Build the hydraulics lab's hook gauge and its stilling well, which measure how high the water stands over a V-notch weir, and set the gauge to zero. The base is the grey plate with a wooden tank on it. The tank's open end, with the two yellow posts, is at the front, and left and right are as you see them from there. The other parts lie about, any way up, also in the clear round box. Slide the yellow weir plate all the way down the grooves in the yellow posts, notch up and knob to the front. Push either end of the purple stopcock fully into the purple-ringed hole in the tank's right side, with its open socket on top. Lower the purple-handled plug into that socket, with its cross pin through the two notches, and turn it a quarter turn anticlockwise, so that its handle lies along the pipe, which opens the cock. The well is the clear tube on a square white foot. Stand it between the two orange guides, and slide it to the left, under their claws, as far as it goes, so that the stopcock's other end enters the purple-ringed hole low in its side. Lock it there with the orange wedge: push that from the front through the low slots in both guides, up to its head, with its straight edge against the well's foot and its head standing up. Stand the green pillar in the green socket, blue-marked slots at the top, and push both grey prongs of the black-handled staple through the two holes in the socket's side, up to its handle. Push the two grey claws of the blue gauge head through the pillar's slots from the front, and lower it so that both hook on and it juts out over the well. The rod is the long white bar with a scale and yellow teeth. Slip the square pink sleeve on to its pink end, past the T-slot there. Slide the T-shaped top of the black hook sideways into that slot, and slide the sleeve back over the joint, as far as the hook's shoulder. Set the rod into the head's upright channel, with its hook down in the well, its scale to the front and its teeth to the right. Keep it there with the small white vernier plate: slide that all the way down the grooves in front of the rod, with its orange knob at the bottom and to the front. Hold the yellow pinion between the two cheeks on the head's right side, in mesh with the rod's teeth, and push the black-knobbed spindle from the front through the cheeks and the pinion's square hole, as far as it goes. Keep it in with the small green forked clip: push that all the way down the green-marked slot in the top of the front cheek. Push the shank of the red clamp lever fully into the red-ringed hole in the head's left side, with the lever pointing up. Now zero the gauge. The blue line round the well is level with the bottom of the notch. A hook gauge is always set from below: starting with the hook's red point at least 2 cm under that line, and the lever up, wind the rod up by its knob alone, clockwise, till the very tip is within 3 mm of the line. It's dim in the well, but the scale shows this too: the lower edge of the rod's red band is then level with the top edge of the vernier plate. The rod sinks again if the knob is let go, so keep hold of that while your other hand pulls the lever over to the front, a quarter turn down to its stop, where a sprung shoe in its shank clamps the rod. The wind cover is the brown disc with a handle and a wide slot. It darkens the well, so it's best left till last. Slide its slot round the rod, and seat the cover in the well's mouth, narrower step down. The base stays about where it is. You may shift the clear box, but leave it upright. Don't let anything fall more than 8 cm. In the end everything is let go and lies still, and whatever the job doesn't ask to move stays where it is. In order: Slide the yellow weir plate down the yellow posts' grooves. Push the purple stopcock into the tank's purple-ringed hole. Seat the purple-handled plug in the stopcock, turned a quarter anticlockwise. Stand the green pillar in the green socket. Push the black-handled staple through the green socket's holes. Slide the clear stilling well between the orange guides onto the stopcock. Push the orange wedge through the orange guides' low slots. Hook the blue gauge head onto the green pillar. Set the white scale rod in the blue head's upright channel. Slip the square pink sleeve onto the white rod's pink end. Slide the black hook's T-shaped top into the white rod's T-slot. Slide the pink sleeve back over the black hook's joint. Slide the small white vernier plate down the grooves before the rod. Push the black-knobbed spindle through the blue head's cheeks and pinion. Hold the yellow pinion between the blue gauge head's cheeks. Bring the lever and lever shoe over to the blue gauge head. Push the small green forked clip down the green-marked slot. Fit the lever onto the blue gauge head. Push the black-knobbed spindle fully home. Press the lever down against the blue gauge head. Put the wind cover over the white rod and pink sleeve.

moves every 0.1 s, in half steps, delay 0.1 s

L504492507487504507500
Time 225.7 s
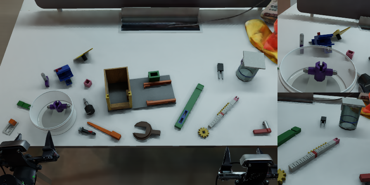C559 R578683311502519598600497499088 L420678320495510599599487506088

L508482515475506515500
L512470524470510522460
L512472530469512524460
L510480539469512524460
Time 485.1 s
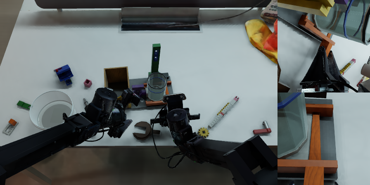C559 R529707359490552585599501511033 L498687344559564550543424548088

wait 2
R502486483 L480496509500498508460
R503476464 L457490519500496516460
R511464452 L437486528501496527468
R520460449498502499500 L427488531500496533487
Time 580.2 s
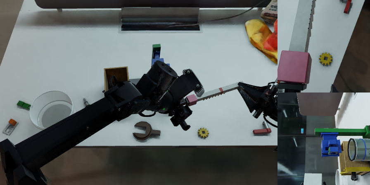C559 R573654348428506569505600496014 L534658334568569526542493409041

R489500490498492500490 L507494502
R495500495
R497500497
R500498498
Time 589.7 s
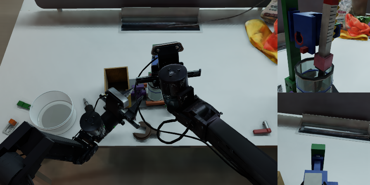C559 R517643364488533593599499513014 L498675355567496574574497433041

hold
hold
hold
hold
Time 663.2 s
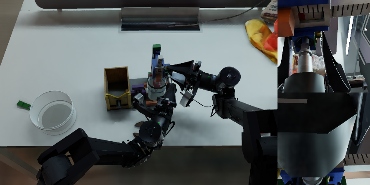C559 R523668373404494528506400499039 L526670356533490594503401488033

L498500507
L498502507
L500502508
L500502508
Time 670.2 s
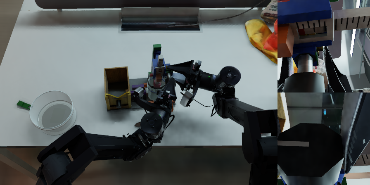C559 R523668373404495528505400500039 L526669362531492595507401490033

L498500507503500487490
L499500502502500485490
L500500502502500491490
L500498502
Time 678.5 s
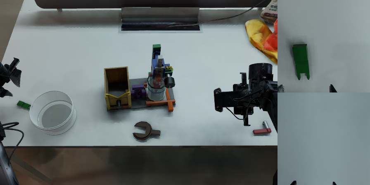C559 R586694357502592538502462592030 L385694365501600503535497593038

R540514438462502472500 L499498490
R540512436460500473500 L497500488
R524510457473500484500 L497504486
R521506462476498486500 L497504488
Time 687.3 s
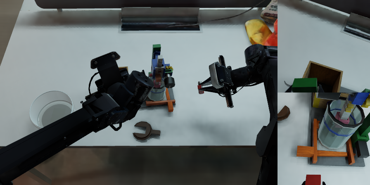C559 R551676362417556506494481598012 L479650357471539587592485537019

R469470516505500538490 L568472491524508513490
R473470515504500538490 L571472494524508513490
R475466515505500538490 L571476496524508514490
R477470514505500536490 L569480497522510513490
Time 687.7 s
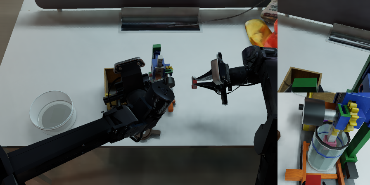C559 R546673364408539508499478598012 L493647356475525593595490528019

R479468514505500536490 L569480505523508511490
R481470513505500538490 L571482513523508511490
R485472512504500538490 L569486513521508511490
R490476509504500526490 L566486525519508510490
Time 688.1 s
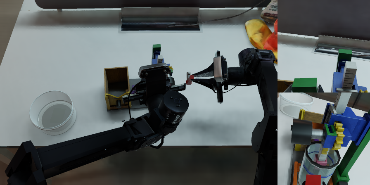C559 R543670367403522509503476597012 L507647357481512597598496520019

R495482503502500516490 L558488535518508506490
R496484501502500510490 L551492537516508504490
R496486501502500508490 L533490523511506501490
R498488500500500508490 L522490523508504500490
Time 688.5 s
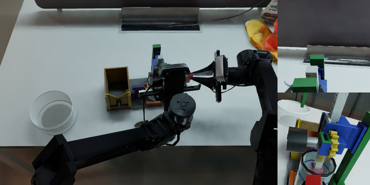C559 R542669367402516509505475597012 L518648362485503599599502515019

R498488500500500508490 L519490526508504498490
R498492500 L521498526506504499490
R500496500 L518498522506504499490
L510492516505504497490
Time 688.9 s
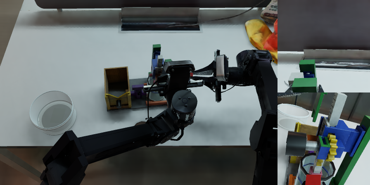C559 R542668367401513509505476597012 L521649366486500599599503514019

L510490514505504495490
L512490514505502495490
L512492514505502497490
L510496514505504497490
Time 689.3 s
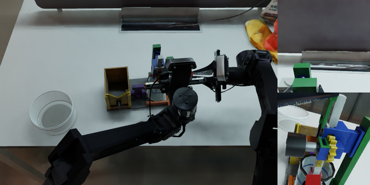C559 R542667367401512509505476597012 L522649369486499599599503514019

L510492514505504497490
L506488509505504495490
L503488505503502495490
L502488501503502495490
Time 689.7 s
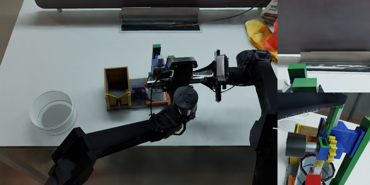C559 R542667367401512509505476597012 L523650371487498599599504513019

L502488501503502495490
L502490501
L502490501
L502492501
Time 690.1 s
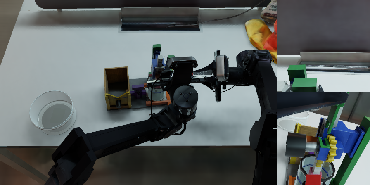C559 R542667367401512509505476597012 L523650371487498599599504513019

L502494500
L500494500
hold
hold
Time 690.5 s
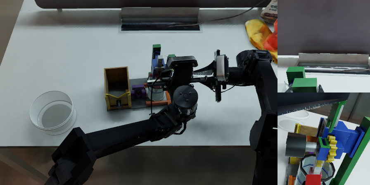C559 R542667367401512509505476597012 L524649371487497599599502513019

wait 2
L500506500
L498512500500502500490
L500514500
L498516499
L498514499
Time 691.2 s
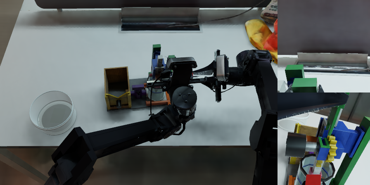C559 R542667367401512509505476597012 L524650371488497599599502512019

L498518499
L498516500
L498512500
L500510500
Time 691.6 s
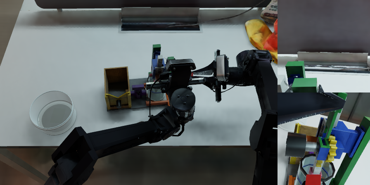C559 R542667367401512509505476597012 L523652371488497599599501512019

L500510500
L500510500
L500510500
L500508500
L502508500
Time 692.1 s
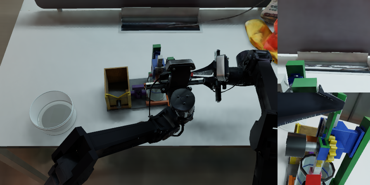C559 R542667367401512509505476597012 L523652371488497599599501512019

L500506500
hold
hold
hold
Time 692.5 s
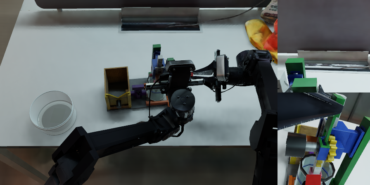C559 R542667367401512509505476597012 L523653371488497599599502512019

hold
L500502500
L500506500502502500490
L500508500
L500508500
L500508502
L500510502
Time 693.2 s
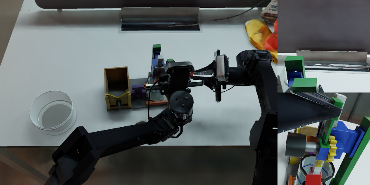C559 R542667367401512509505476597012 L523654371489497599599501511019

L500512500
L500512500
L500508500
hold
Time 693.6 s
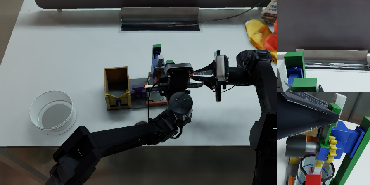C559 R542667367401512509505476597012 L523656371489497599599501511019

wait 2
L500504502
L502508501
L502510500
L500510500
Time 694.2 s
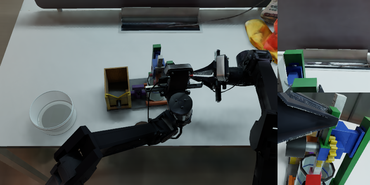C559 R542667367401512509505476597012 L523657371489497599599501511019

L500508500
L500510500
L500510500
L500510500
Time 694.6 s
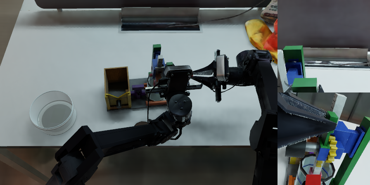C559 R542667367401512509505476597012 L523659371489497599599501511019

L500504502
hold
L500504502
hold
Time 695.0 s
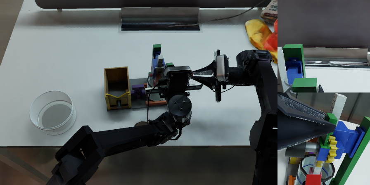C559 R542667367401512509505476597012 L523659371489496599599501511019

L502504500
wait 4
L500500500
L500496500
L500498500500500502514
L500498500500500502512
L500498500500500500510
L498494499
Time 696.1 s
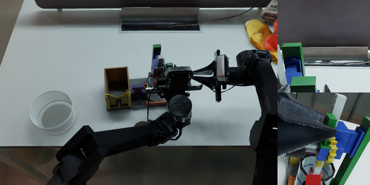C559 R542667367401512509505476597012 L523660371489497599599503511029

L498492499
L498492499
L498492499
L498492499
L498492500
L500494500
L500496500
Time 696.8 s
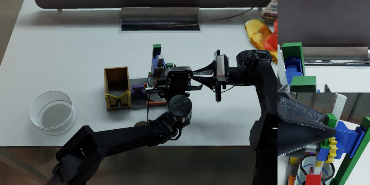C559 R542667367401512509505476597012 L523660371489497599599503511029

L500496500
L500496500
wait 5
L501498481
L503498464
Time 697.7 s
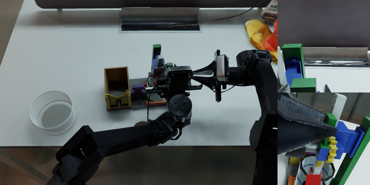C559 R542667367401512509505476597012 L523660371489497599599502511029

R497484486498502499490 L507498438500500500506
R493470473495504497490 L508500426499502502506
R495466479 L503500448
R493464479497504495490 L497500449499510502500
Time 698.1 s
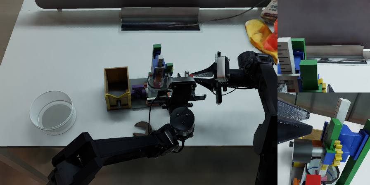C559 R542665364401512510507477597012 L525658360491496600600501509035

R491472471488506495490 L491504438497522505500
R490474476492504494490 L493502448499520502500
R485460473492506494490 L499498447498526500500
R480460462483510492490 L492506442497530503500
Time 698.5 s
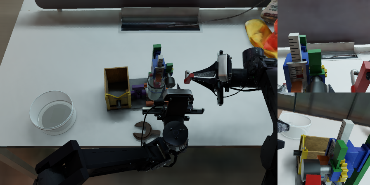C559 R540658359402514512509482598012 L523657350501497600600502499035

R484462471488510493490 L491504455497524503500
R475458475488510493490 L496504460499520502500
R469470475483512492490 L492512461497518505500
R462466472483512492490 L490510461497516505500
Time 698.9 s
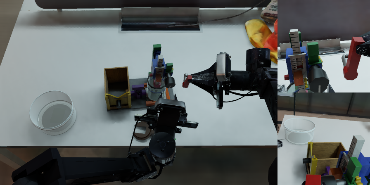C559 R536651352403517514513491599012 L520656341514499599599503486035

R471468483490512494490 L494506468499514502500
R474486496490512494490 L498510484499508502500
R473498507492510494490 L502512493
R473500509495508495490 L503508497
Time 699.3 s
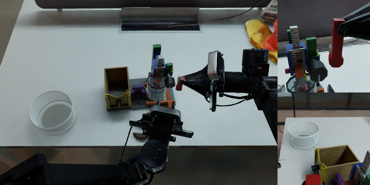C559 R530646348404521517517498599012 L518656337520499598598503480035

R479498507499508496490 L503508497
R484496508501508496490 L504508499
R484496508501506496490 L502506500
R485498508501506498490 L502506500
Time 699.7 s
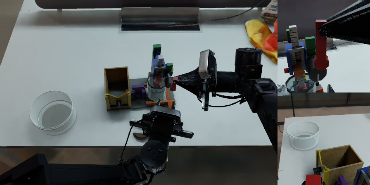C559 R525647348404523518519501598012 L519657337521500598598503479035

R485496508501506498490 L500506500
R488496509501506498490
R494496508503506497490
R498496509503506497490
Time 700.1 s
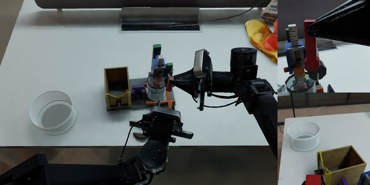C559 R523647348404523518519503598012 L519657336521500598598503479035

R500496508503506497490
R500496506503504497490
R501496506505504497490
R501496506505504497490
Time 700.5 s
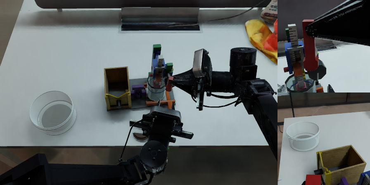C559 R523647349405524519520504598012 L519657336521500598598503479035

R501494506
R499496504
R500496502
hold
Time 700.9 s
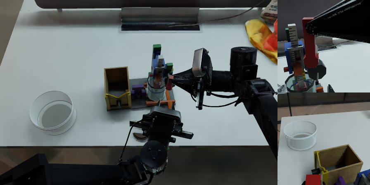C559 R523647349405525521522502598012 L519657336521500598598503479035

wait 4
L506498523
L508498541
L508496541
L508496533
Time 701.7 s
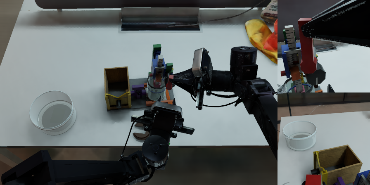C559 R523646349405525521522501598012 L520657341521500598598503479035

L511496526
L508498525
L506498515
L503498514
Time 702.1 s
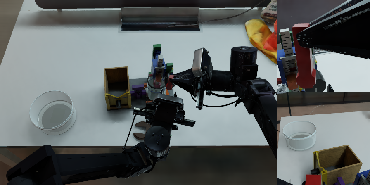C559 R523646349405525521522501598012 L521657346522500598598503478035

L503498514
L506496515
L505496511
L503496512
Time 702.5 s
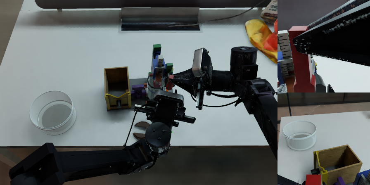C559 R523646349405525521522501598012 L522657348522500598598503478035

L503498514
L504498509
L501498504
hold
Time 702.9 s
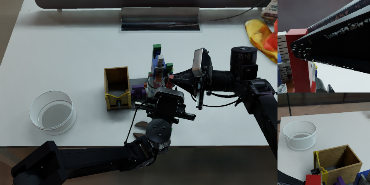C559 R523646349405525521522501598012 L522658350521500598598503479035

L502496500500500500466
L502496500500500500466
L502496500500500500479
L500496500500498500484
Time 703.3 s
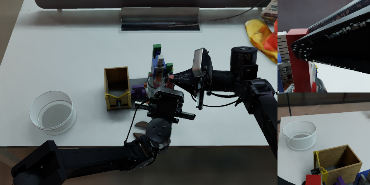C559 R523646349405525521522501598012 L522658350522500598598503478018

L498496500500498500484
L498496500500498500484
hold
hold
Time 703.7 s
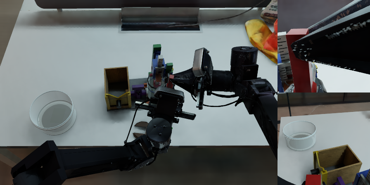C559 R523646349405525521522501598012 L522657351521501598598503478018

hold
hold
R498502500500500500514
R498502500500500500511
R500502500500500500509
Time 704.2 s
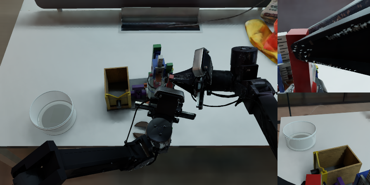C559 R523646349405525521522501598018 L522657351521501598598503479018

hold
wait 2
R516498496
R529494493
R523494492
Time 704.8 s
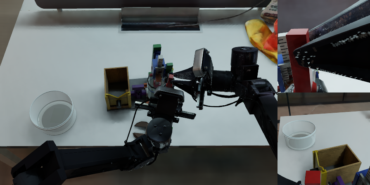C559 R524646349406525522522501597022 L522657351520501598598503480018

R518488489
R517488487
R520488489
R512490491
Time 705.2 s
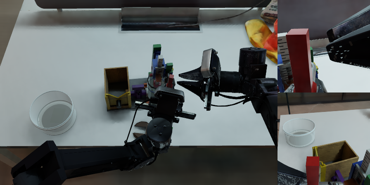C559 R529646349406525522523501597022 L522657351521501598598503479018

R508490492
R510490491
R513490493
R512490491
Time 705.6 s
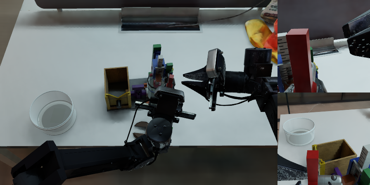C559 R531645348406526522523501597022 L522657351521501598598503479018

R514490490
R508492492
R500494494
R497496497
